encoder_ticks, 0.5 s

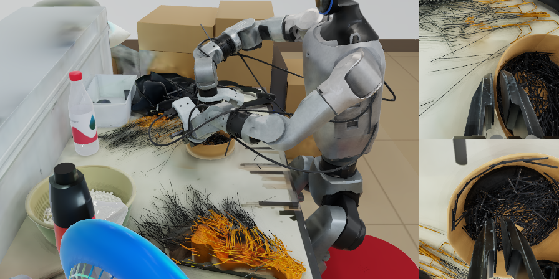R joints -68 -51 73 23 -18 -52 69, 257 -151 44, -13 1 -99, 16 99 -1, 6. L joints -57 9 -45 31 -30 39 -26, 334 -114 40, 24 -75 -62, -90 -41 15, 6. Camera 367 914 612, -8 -87 -49, -100 9 0
1273,1471,2879,2307,1843,1461,2834,6,1395,2150,1538,2401,1707,2495,1748,6

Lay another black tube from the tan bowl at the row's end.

1278,1487,2875,2339,1814,1456,2804,5,1396,2152,1540,2401,1707,2495,1751,4
